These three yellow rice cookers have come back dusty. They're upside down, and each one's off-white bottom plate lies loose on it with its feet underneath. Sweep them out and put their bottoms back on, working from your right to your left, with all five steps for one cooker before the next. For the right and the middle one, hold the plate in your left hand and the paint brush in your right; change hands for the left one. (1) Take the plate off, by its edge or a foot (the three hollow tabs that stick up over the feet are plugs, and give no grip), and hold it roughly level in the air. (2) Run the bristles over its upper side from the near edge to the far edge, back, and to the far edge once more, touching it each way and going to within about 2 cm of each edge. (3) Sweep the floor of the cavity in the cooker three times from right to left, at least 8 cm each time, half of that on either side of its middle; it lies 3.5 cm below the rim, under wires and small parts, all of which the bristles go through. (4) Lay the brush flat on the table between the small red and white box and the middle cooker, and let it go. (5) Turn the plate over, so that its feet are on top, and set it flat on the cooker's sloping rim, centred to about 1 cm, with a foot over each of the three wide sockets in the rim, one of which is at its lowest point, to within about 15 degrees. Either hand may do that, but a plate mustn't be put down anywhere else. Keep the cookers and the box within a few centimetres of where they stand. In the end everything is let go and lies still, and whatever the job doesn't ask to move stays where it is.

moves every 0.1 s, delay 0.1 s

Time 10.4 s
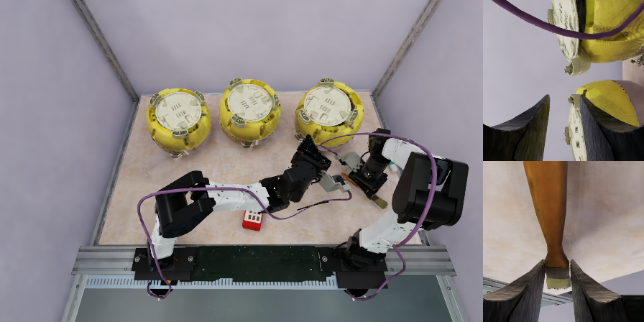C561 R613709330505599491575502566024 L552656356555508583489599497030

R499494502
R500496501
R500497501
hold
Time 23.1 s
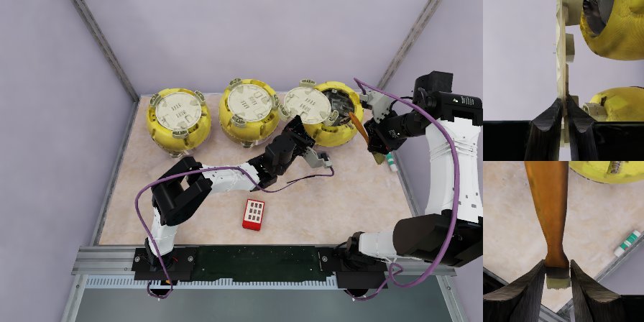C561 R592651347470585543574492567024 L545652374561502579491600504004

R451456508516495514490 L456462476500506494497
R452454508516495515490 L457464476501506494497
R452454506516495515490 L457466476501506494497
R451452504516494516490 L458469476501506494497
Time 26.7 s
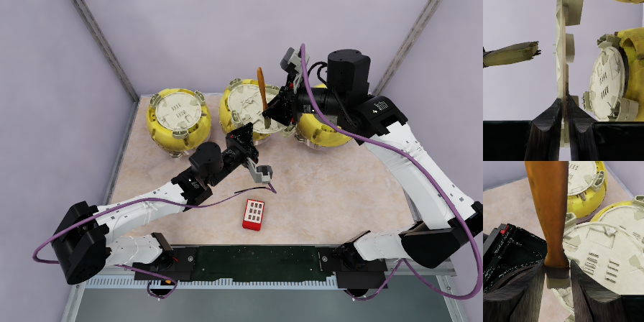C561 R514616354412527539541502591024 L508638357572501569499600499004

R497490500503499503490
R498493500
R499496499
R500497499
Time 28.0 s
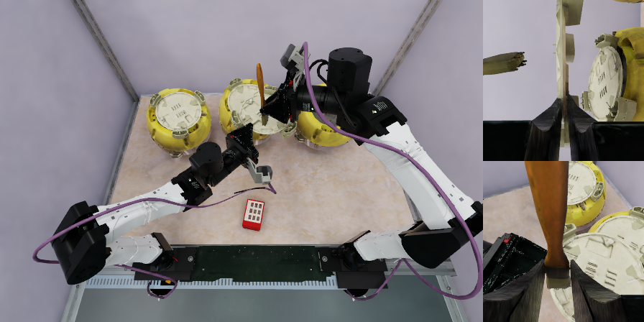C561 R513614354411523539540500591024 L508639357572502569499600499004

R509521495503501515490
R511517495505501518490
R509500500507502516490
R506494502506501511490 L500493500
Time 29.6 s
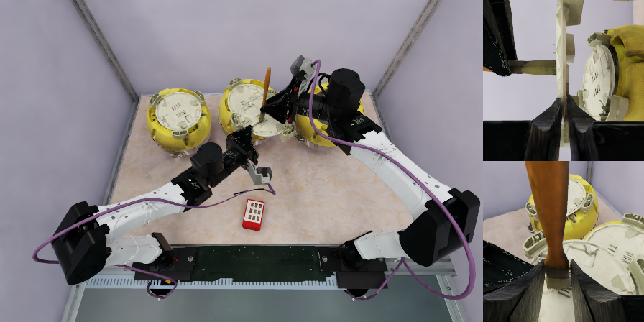C561 R515624366409504540541505591024 L508641357572505569496600497004

R500504535 L501492500
R499505545 L501493500
R501514550497500497490 L501497499
R501520549495500496490
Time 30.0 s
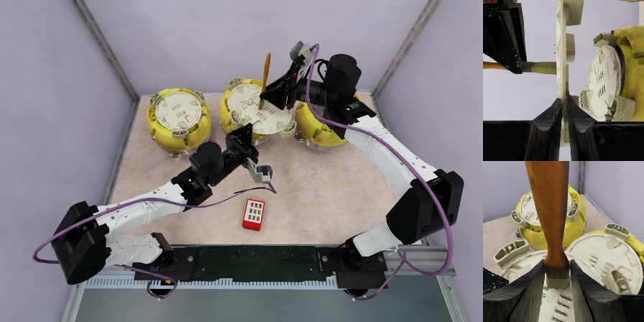C561 R515622377409503540540504591024 L508639357572502570499600498004

R501520534495500496490
R500520521494500495490
R500520510494500495490 L500498500
R498513494496500496490 L500497500
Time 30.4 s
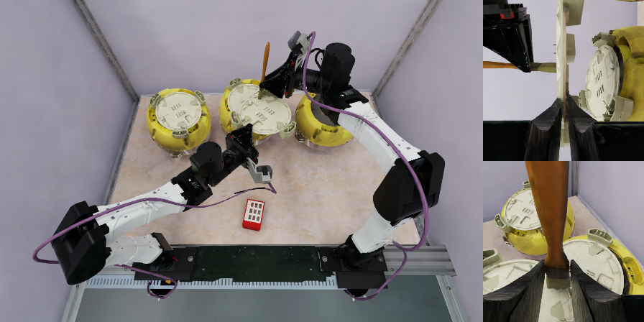C561 R515623387408503540540505591024 L508640357572503570498600497004

R496508480498500497490 L500497500
R497508465499501497490 L500498501
R499507454498501498490 L499498501
R497505452 L499497501
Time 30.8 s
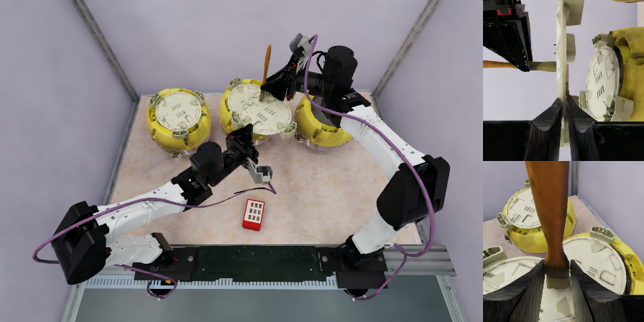C561 R516622382409503541541504591024 L508640357572503569498600498004

R496510453496500497490 L499498501
R498516456494501496490
R499523455491501495490 L499503500
R499524467490501495490 L500504500
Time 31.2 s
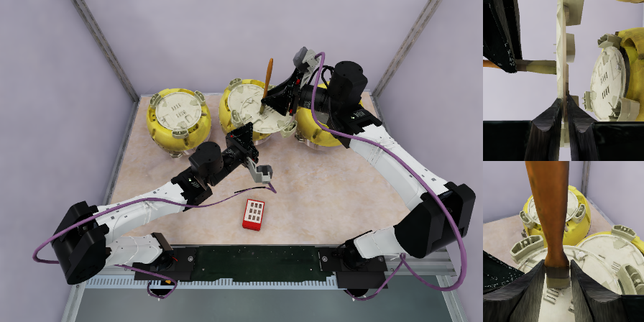C561 R515620367408501540540501592024 L508638357572501569499600500004

R499525466490501494490 L500504500
R499525464490502494490 L499504500
R499526470490502494490 L499505501
R499525477490501494490 L499504500
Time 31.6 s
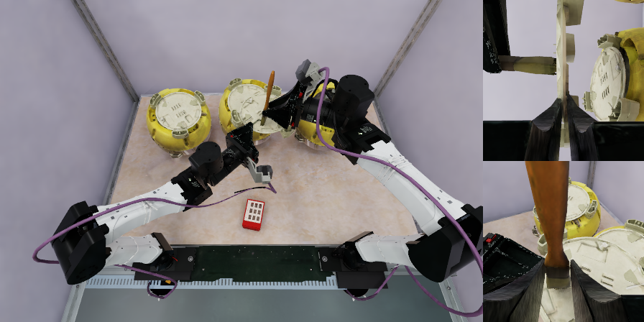C561 R515620356408501540540502592024 L508638357572501569499600500004

R500524489491502495490 L499503500
R499521510493502496490 L500504500
R499516525495502497490 L500504500
R498513527496501497490 L500503500
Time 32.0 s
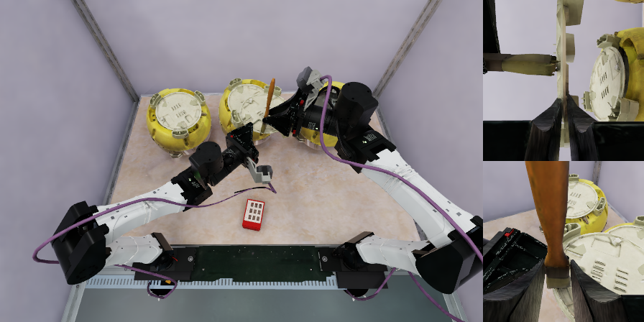C561 R515620352408502539539502592024 L508638357572501569499600500004

R498513538496501497490 L501502499
R500512542497501497490
R500511546498501497490
R500512549498501497490
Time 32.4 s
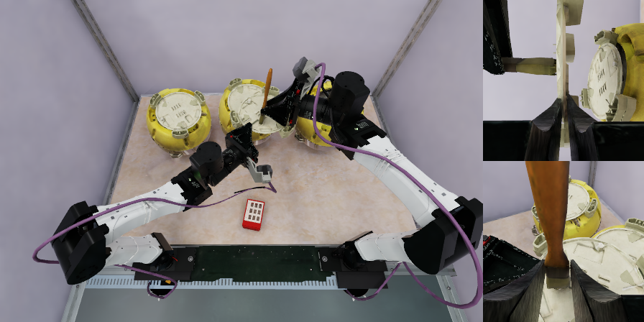C561 R515621363408502540540504592024 L508639357571503570498600498004

R500512548499500496490
R500511548499500496490 L501498499
R500516548497500496490 L501498499
R501521547494500495490
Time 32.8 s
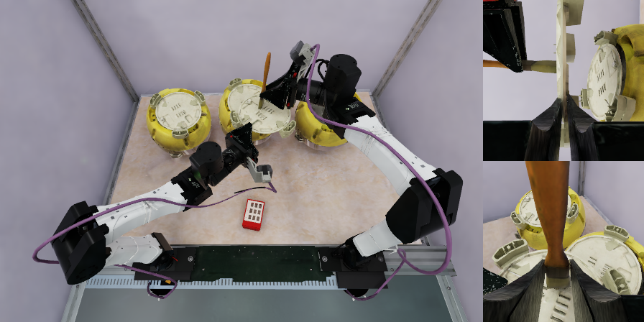C561 R515621377408502540540503592024 L508639357571502570499600498004

R500521533493500495490
R501518521493500495490
R501514511492500495490
R499491501494503496490
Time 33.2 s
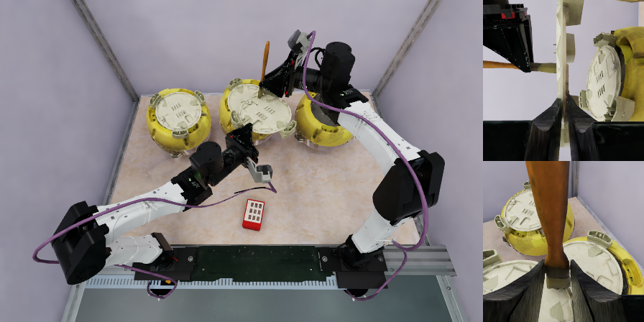C561 R515622387408503540540504592024 L508639357572502570499600498004

R497471495496507497490
R498457491498514498490 L500502500
R500448491499520498490 L499507500
R516457490500522499490 L499511501497499503497
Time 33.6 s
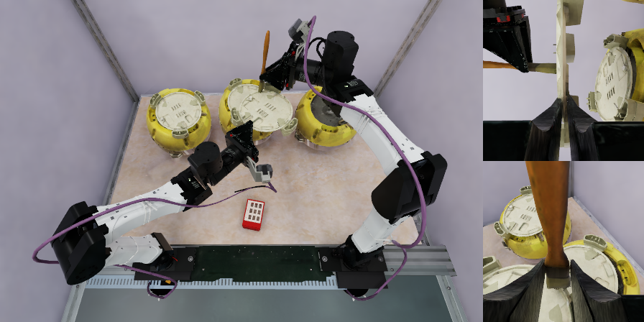C561 R515615388411505545545506589024 L508636357572498569501600502004

R535468492502523500490 L499511501496499503497
R550483496502523500490 L499511501497499503497
R555497500501523500490 L499511501497499503497
R555504503501523501490 L499509501497499502497
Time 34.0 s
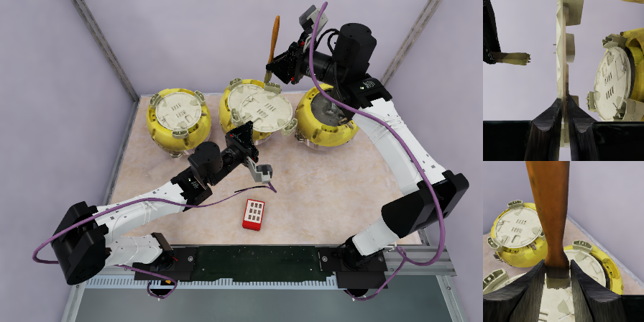C561 R522604383420502560560503580024 L508637357572499569500600501004

R550506503501522501490 L499507501
R549507500502522501490 L499505501
R548504498504522501490 L499503501
R548505497504522501490
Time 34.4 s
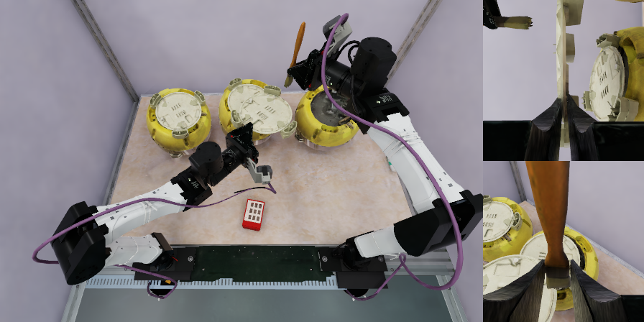C561 R536609383433504574574504567024 L508639357572502569498600500004

R548508497504522501490
R547511498504522501490
R547516497503522501490
R535509499503517501490
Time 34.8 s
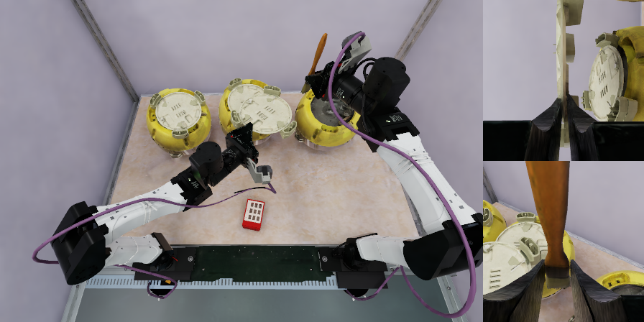C561 R549615381448503585585503552024 L508639357572502569498600499004

R535509498503516501490
R536510497503517500490
R542519495502519500490
R534513496502516500490
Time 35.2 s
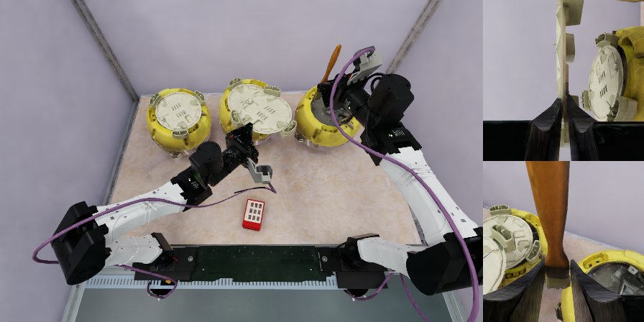C561 R559621380460502592592503540024 L508639357572502569498600499004

R534513496502517500490
R536514495502517500490
R540519492501519500490
R535515493501517500490
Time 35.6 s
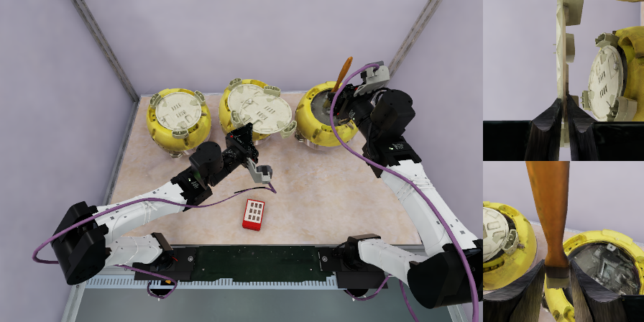C561 R568628377473503596596503527024 L508639357572502569498600499004

R530510494502515500490
R526507495502513500490
R526508495502512500490
R523507495501511500490
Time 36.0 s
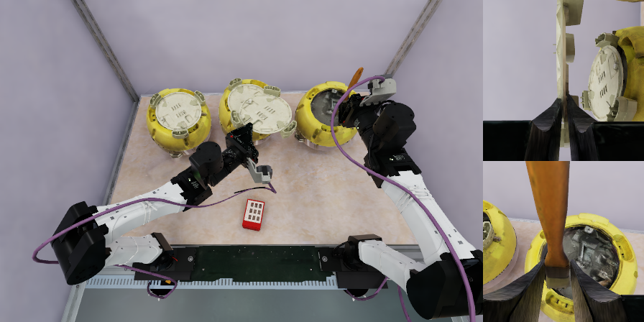C561 R576633375485504599599503515024 L508639357572502569498600499004

R519505496502510500490
R516503497502509500490
R515503497501508500490
R515503497501507500490
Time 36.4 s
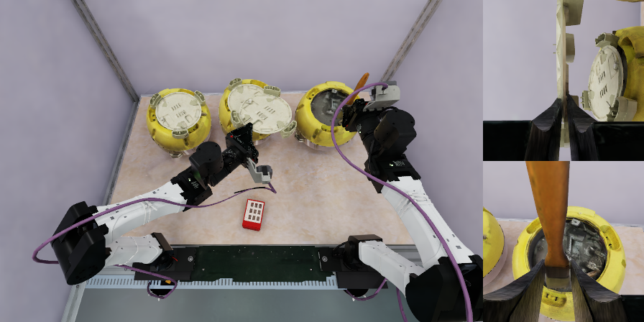C561 R580636374491503600600503508024 L508639357572502569498600499004

R515503497501507500490
R514504497501507499490
R511502498501506499490
R509500498501505499490
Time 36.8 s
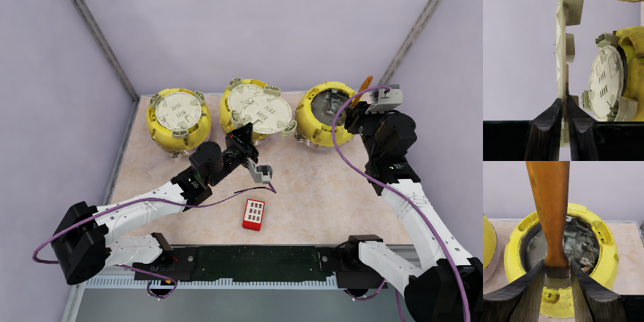C561 R583638373495504600600503505024 L508639357572502569499600499004

R507498499501504499490
R507498499501504499490
R506498499501504499490
R506499500501504499490
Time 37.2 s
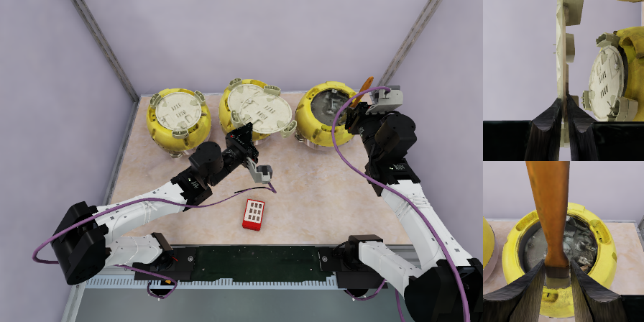C561 R583638373496503600600503504024 L508639357572502569499600499004

R505499500501503499490
R503499500
hold
hold
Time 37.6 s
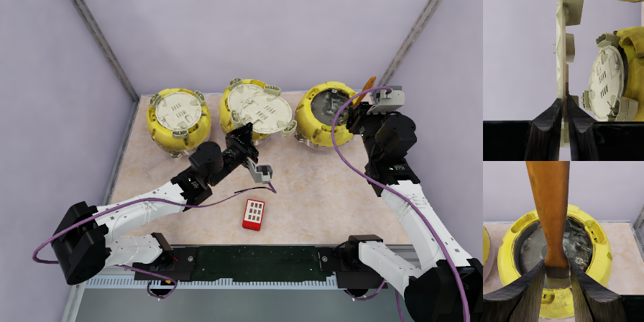C561 R585637373499502600600503501024 L508639357572501569499600499004

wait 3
R503500512
R506500524
R510501538500499498490
R510497547500499497490
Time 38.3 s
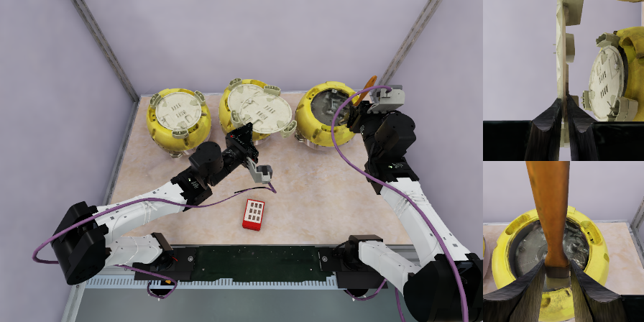C561 R587639376502504600600503498024 L508639357572501569499600499004

R506488540503497497490
R504492535509497497490
R503502532514496496490
R503510530515497496490
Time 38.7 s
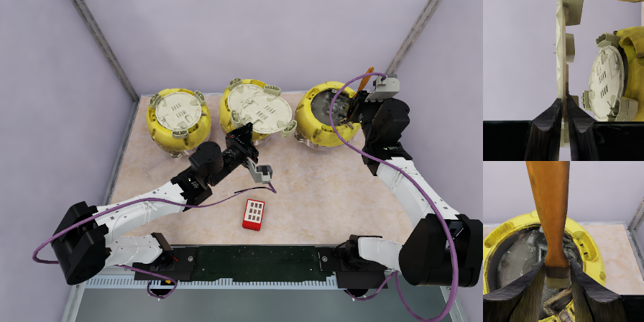C561 R590642387503504600600500497024 L508639357572501569499600499004

R504526524512497496490
R506529517510497497490
R507522513511497497490
R504508509509497498490
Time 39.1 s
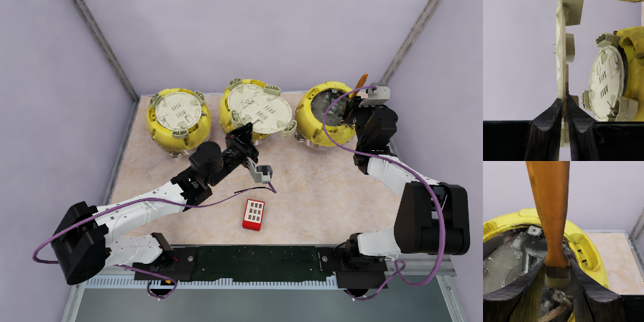C561 R593653394502497600600498498024 L508639357572501569499600499004

R499498506507496498490
R496499502503497499490
R496501502501497499490
R497504502
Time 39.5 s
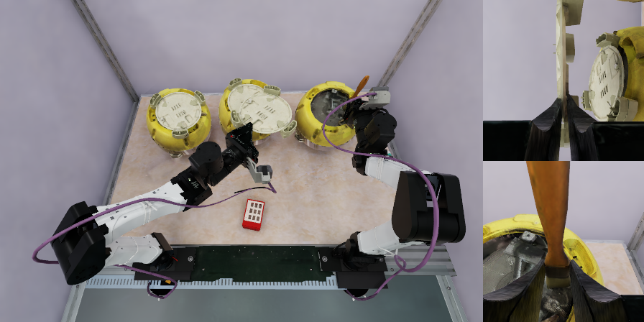C561 R594652395502489599600497498024 L508639357572501569499600499004

R497506502
R490513503
R483518504
R469517503
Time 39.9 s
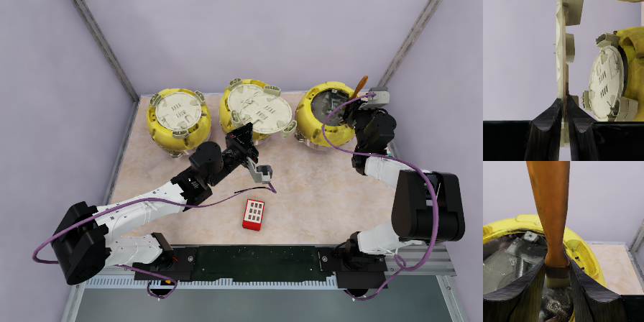C561 R593653396500489599600496500024 L508639357572502569499600499004

R458513501
R457513500
R460509501498503501490
R465503503499505502490
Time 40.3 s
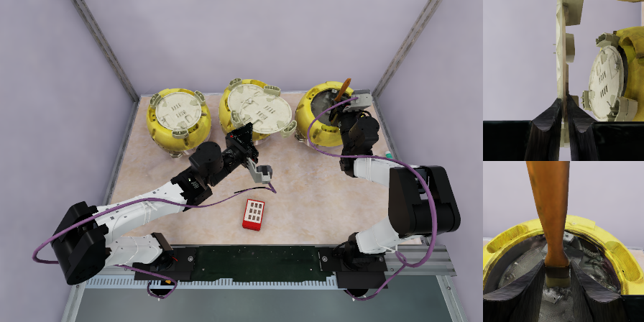C561 R580654396495487599600496504024 L508639357572502569499600499004

R464498504500505502490
R467498504499504501490
R473498505499505501490
R491490502498505500490
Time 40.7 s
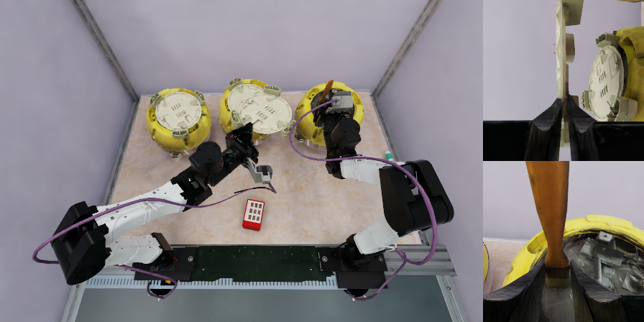C561 R567655396495486599600497504024 L508639357572502569499600499004

R506481500497505500490
R523474498498503501490
R534468495498502501490
R534467496
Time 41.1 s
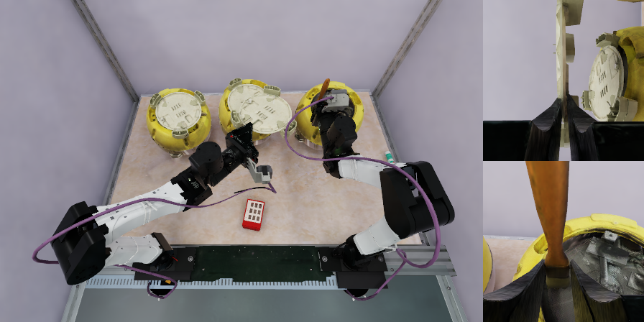C561 R568653396498489599600496501024 L508639357572502569499600499004

R533477497
R530488498499497502490
R534497499497497502490
R536506500498497503490
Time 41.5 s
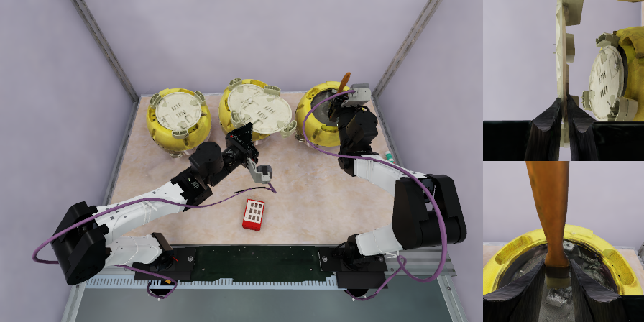C561 R582648395502488599600495498024 L508639357572502569499600499004

R530513501499496503490
R518514501500495504490
R507520503500495504490
R499522505500495504490
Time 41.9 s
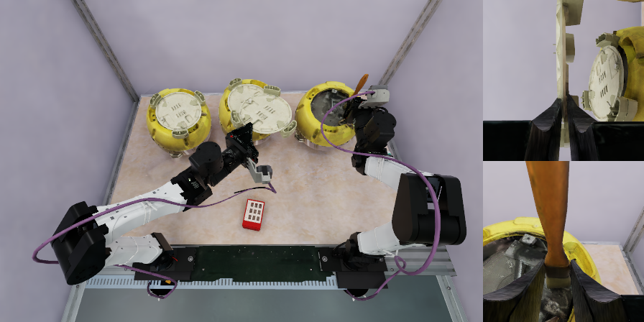C561 R594652395502490599600495497024 L508639357572502569499600499004

R489513503501497502490
R482509502
R468512500497499502490
R457513500496500502490
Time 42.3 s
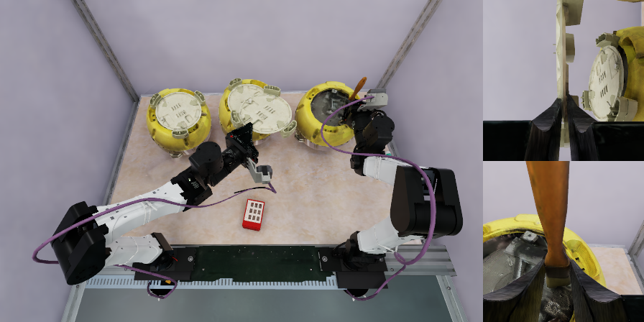C561 R592654396499486599600495500024 L508639357572502569499600499004

R457514499496501502490
R461508501497503502490
R466503503499505501490
R464498505500505501490
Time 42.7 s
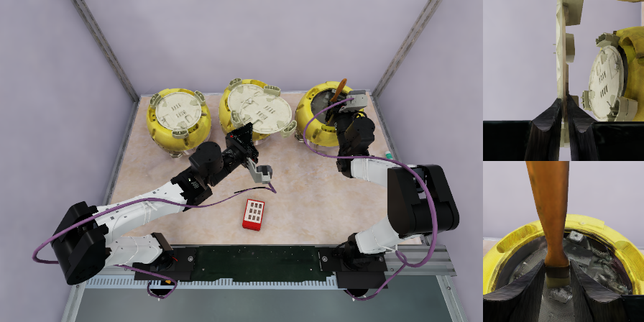C561 R577655396495486599600496504024 L508639357572502569499600499004

R467498505500505501490
R472498505499505501490
R491490501498505501490
R506481499497504500490
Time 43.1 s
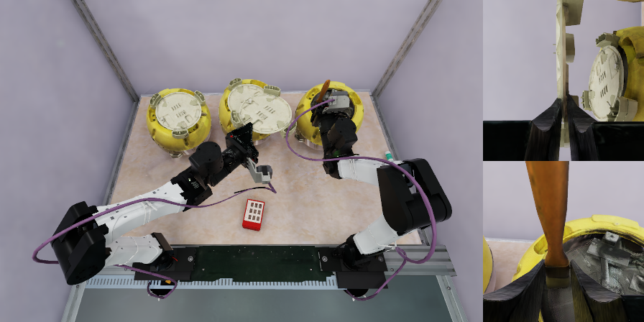C561 R566655396496486599600497503024 L508639357572502569499600499004

R523474498498503501490
R533467495
R533467496
R533477497
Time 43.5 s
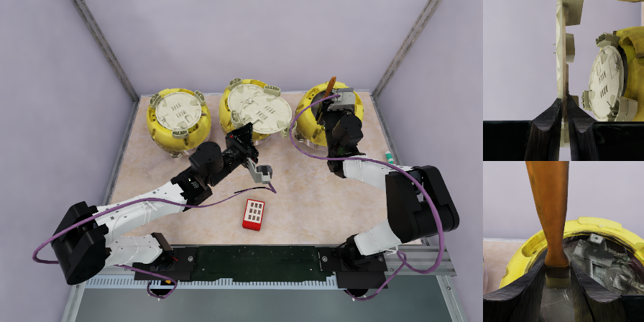C561 R572651395500488599600496499024 L508639357572502569499600499004

R531488499498497502490
R535495499497497502490
R536504500498497503490
R529510501499496503490
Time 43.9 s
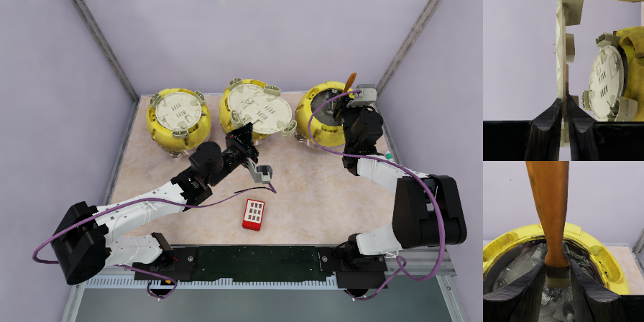C561 R586650395503490599600495496024 L508639357572502569499600499004

R518512502500495503490
R507519504500495503490
R499523505500495503490
R489515503501497503490
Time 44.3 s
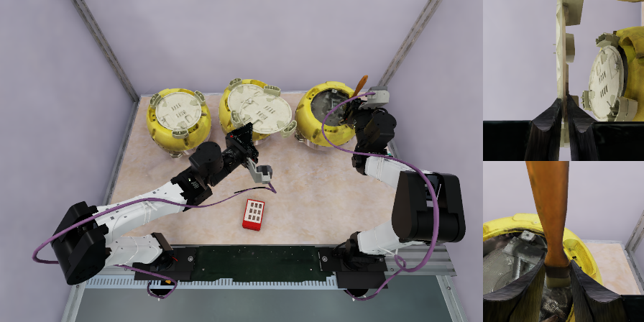C561 R594653396501490599600495498024 L508639357572502569499600499004

R482509501500498502490
R468512500497499502490
R457513500496500502490
R456514500496501502490
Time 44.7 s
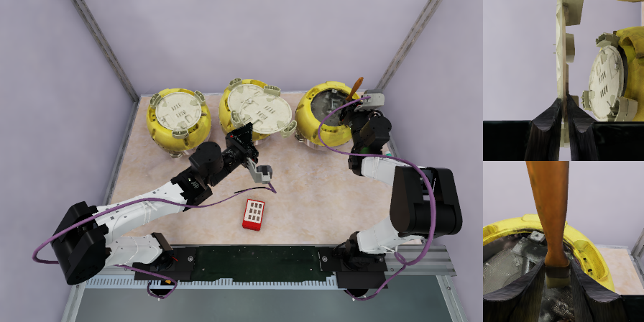C561 R589654396498486599600495501024 L508639357572502569499600499004

R461509501497503502490
R466503503499505502490
R467499504499505502490
R476497505500504501490
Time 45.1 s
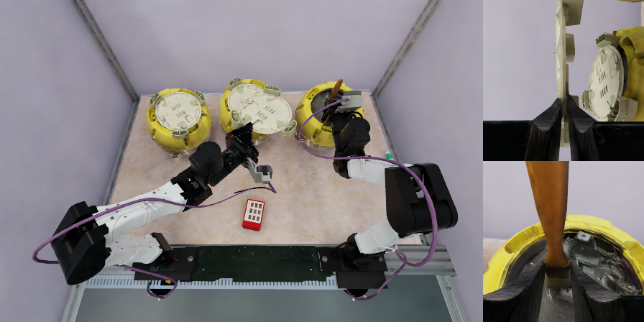C561 R574655396496486599600496504024 L508639357572502569499600499004

R480498505499504501490
R484497505499505501490
R486497504499504501490
R494485498498503500490
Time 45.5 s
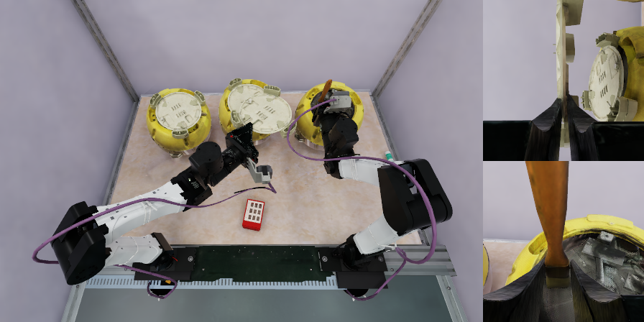C561 R567655396497486599600497503024 L508639357572502569499600499004

R505473492496503499490
R507474493496503499490
R506475494498502500490
R503484499
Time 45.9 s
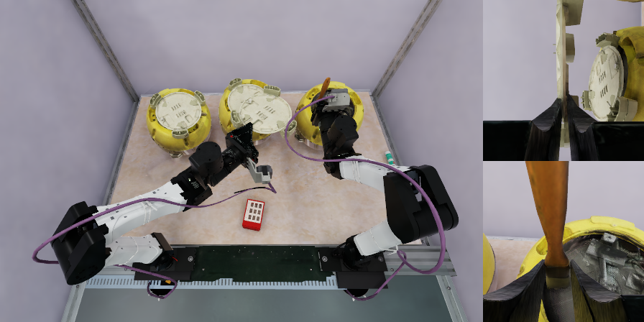C561 R566651394497488599600496502024 L508639357572502569499600499004

R501495501497502500490
R501495501
R501492501
R501489501
